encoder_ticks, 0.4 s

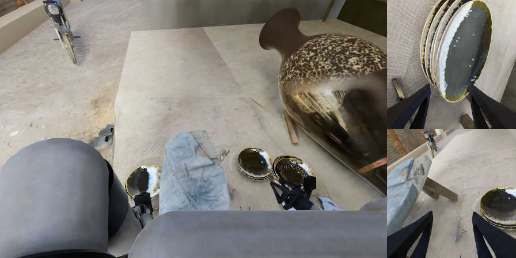R joints 43 35 15 -104 37 -12 -41, 386 -271 310, 86 47 -20, 40 -86 -31, 51. L joints 4 0 33 -34 72 11 -20, 409 301 100, 73 16 -66, 64 15 75, 49. Torso joints 236. Base. Camera 62 61 958, 69 0 -72, 0 -100 0
2538,2445,2215,866,2469,1916,1577,51,2089,2044,2424,1666,2869,2172,1815,49,236,0,0,2048

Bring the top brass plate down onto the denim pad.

2553,2460,2230,823,2481,1937,1590,53,2077,2044,2424,1663,2870,2172,1828,51,225,0,0,2048
